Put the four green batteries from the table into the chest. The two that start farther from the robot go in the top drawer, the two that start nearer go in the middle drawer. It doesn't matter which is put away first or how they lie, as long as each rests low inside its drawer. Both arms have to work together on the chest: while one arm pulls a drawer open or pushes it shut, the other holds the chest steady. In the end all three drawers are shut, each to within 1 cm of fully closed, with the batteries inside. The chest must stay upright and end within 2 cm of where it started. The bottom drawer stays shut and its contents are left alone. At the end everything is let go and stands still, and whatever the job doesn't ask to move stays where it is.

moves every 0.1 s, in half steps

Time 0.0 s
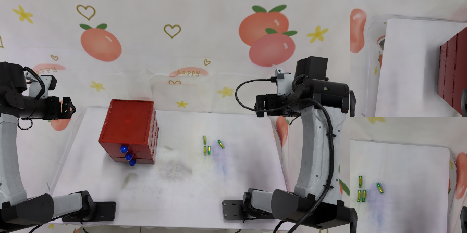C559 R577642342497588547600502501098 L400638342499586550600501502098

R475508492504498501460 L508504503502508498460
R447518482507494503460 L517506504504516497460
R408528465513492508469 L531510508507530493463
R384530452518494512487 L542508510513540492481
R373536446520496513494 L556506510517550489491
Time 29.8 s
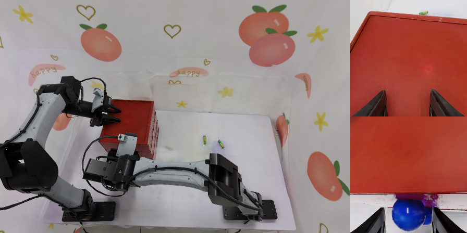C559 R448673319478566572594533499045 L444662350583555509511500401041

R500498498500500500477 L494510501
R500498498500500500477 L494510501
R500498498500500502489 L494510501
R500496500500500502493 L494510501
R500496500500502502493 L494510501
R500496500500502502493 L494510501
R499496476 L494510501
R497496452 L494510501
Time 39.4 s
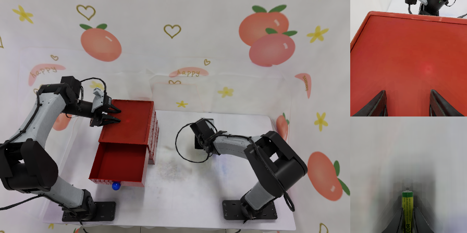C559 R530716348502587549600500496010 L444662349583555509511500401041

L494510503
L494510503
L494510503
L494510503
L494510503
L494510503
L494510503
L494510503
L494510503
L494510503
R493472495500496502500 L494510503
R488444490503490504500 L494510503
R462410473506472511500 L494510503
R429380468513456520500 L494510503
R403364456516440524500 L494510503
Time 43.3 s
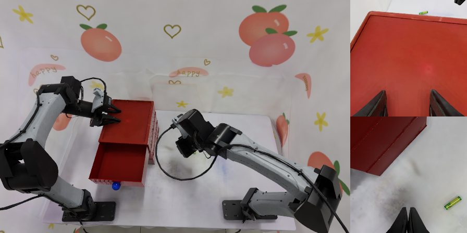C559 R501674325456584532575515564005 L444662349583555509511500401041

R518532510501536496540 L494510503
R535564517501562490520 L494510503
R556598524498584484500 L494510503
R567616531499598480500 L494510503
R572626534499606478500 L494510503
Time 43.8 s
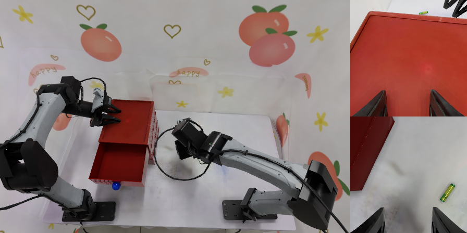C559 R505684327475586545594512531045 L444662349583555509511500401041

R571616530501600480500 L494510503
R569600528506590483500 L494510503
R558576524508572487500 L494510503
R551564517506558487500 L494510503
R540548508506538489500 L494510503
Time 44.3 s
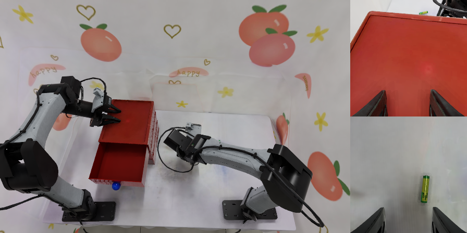C559 R512698332502587550599505487045 L444662349583555509511500401041

R531534504504524489500 L494510503
R524524500503514490500 L494510503
R522524499501508490500 L494510503
R520522499500504488500 L494510503
R520522497500502488500 L494510503
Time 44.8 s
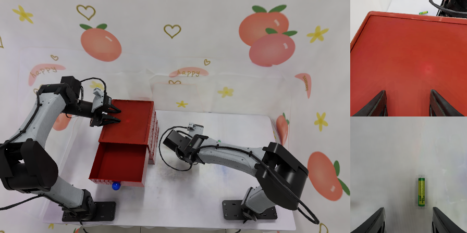C559 R513700333507586551597505478045 L444662349583555509511500401041

R518520497501502490500 L494510503
R516516496499502492500 L494510503
R510510497 L494510503
R504504499 L494510503
R504502497 L494510503
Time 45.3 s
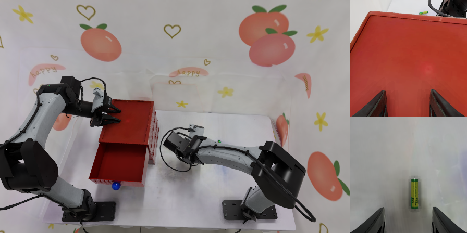C559 R515702333511585551597501476045 L444662349583555509511500401041

L494510503
L494510503
L494510503
L494510503
R506526501496500501486 L494510503
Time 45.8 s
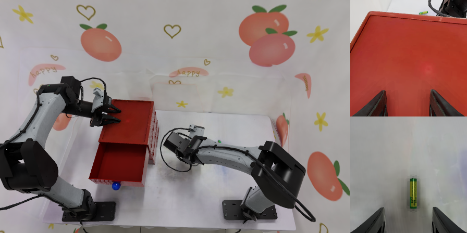C559 R516702332512585551597501476045 L444662349583555509511500401041

R513550504492502501486 L494510503
R514564510492502499493 L494510503
R512566516492500499500 L494510503
R505554518 L494510503
R504544516496496501500 L494510503
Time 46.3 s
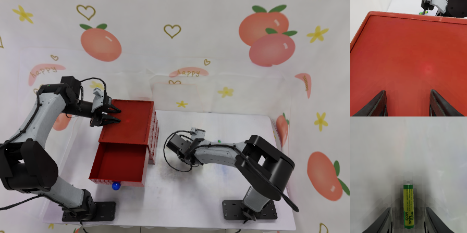C559 R518714335514586549597500474031 L444662349583555509511500401041

R501526510 L494510503
R501514504 L494510503
R499504504 L494510503
R497504505 L494510503
R497504505 L494510503
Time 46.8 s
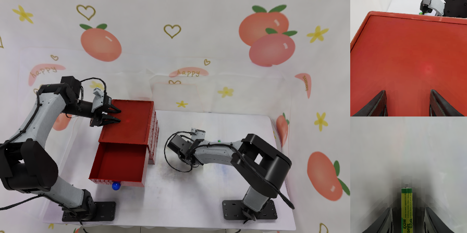C559 R518716335514586549597499475031 L444662349583555509511500401041

R497504505 L494510503
R498502502 L494510503
R498502500 L494510503
L494510503
R498500500498500500475 L494510503
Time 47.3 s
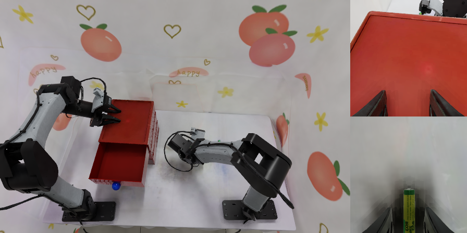C559 R518716335512587548597500476024 L444662349583555509511500401041

R500500500500500500475 L494510503
R500500500500500500491 L494510503
L494510503
L494510503
L494510503
L494510503
L494510503
L494510503
L494510503
L494510503
L494510503
L494510503
L494510503
R495470495500496502500 L494510503
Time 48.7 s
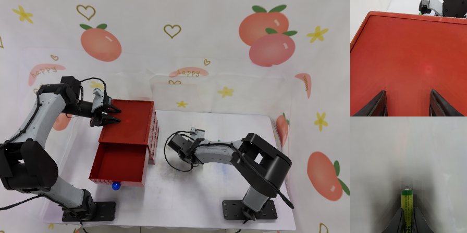C559 R518717335512587548597500476009 L444662349583555509511500401041

R489442492501490504500 L494510503
R462400477504468514500 L494510503
R429364474510448527500 L494510503
R405342461511430533500 L494510503
R400342452509420531500 L494510503
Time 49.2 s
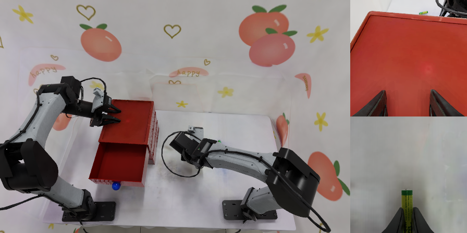C559 R513699328494587548600507500009 L444662349583555509511500401041

R395344445508414529500 L494510503
R392344441508410527500 L494510503
R388346438508408525500 L494510503
R384346436508406525500 L494510503
R374354438507402521500 L494510503
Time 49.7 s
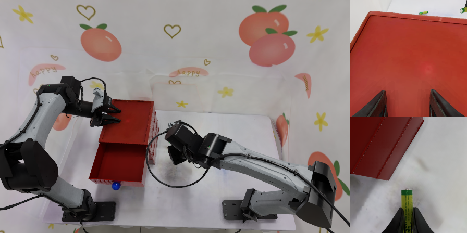C559 R494671318458583537584520551009 L444662349583555509511500401041

R366362441509400517500 L494510503
R350400445509400507500 L494510503
R339430447512400498500 L494510503
R333472452515408494500 L494510503
R336500457519418491500 L494510503
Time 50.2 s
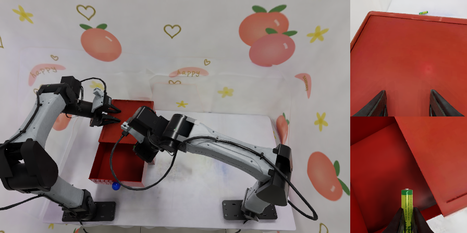C559 R467658313446583514547516587009 L444662349583555509511500401041

R351532461521432489500 L494510503
R360550468523444489500 L494510503
R393560475519460493500 L494510503
R421564483516472496500 L494510503
R452546493512484502500 L494510503
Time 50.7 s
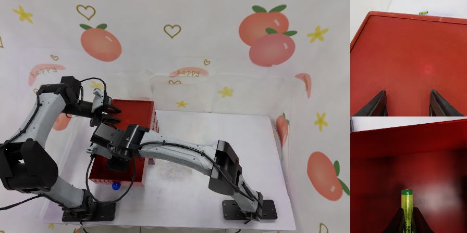C559 R441676307454589503516505599009 L444662349583555509511500401041

R465528499511490506500 L494510503
R483510494507494505500 L494510503
R497508490504494499500 L494510503
R495500491 L494510503
R495500491 L494510503
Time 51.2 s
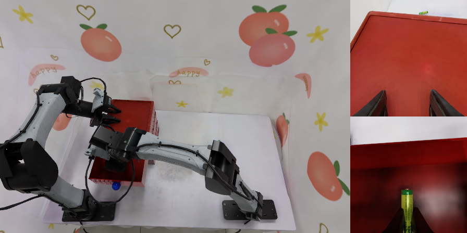C559 R439679308452588504513502599009 L444662349583555509511500401041

R495498491 L494510503
R494498489 L494510503
R495500491 L494510503
R495498495 L494510503
L494510503
